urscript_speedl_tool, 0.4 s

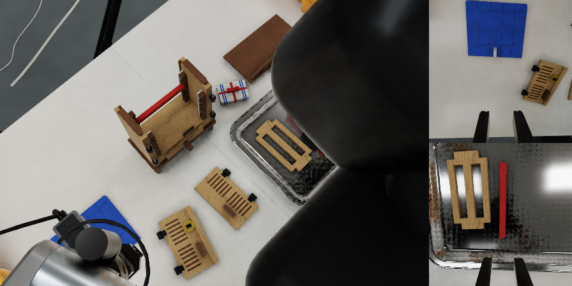R 266 787 290, -11 98 16, 74 -3 67, 22. L -174 697 24, -19 96 22, 70 -2 71, 24. Camera 884, 0 94 34, 100 0 0

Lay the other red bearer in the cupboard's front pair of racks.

speedl(in_tool([0.008, -0.005, 0.119, -0.02, 0.02, 0.00]), a=5) # right
rq_move(123) # right
speedl(in_tool([0.000, 0.000, 0.000, 0.00, 0.00, 0.00]), a=5) # left
rq_move(109) # left
